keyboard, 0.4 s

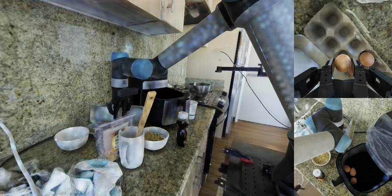R -129 265 653, -4 100 5, -74 0 -67, 34. Camera 357, 0 25 97, 100 -1 0

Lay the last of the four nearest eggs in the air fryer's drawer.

> x1
